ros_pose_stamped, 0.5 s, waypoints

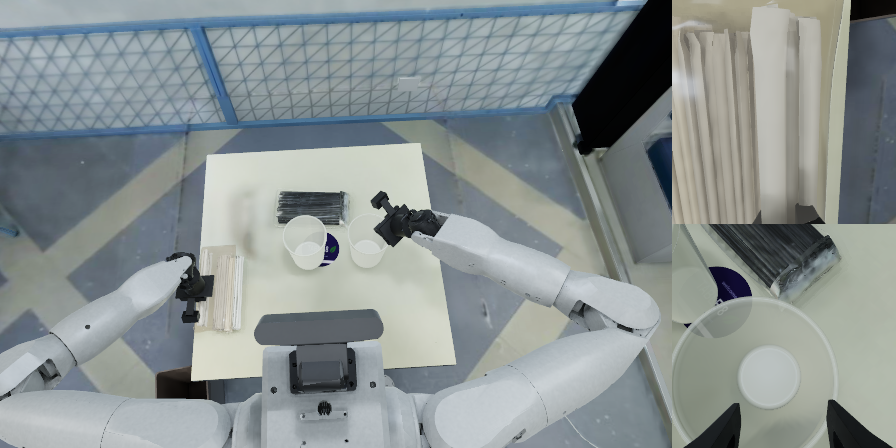R 530 -167 239, 41 40 -82, 69 -72 0, 45. L 381 373 90, -13 1 -99, 0 100 1, 6. Camera 29 -25 1386, 41 -1 -91, -5 -100 -1
right_pose: {position: {x: 0.5301, y: -0.1672, z: 0.2395}, orientation: {x: -0.885, y: -0.354, z: -0.279, w: 0.114}}
right_gripper: {position: 0.0453}
left_pose: {position: {x: 0.3809, y: 0.3726, z: 0.0903}, orientation: {x: 0.000, y: -0.998, z: -0.004, w: 0.066}}
left_gripper: {position: 0.0064}

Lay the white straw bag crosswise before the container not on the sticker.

right_pose: {position: {x: 0.5302, y: -0.1671, z: 0.2394}, orientation: {x: -0.885, y: -0.354, z: -0.279, w: 0.114}}
right_gripper: {position: 0.0456}
left_pose: {position: {x: 0.3486, y: 0.2011, z: 0.0893}, orientation: {x: 0.283, y: -0.957, z: 0.016, w: 0.066}}
left_gripper: {position: 0.0033}
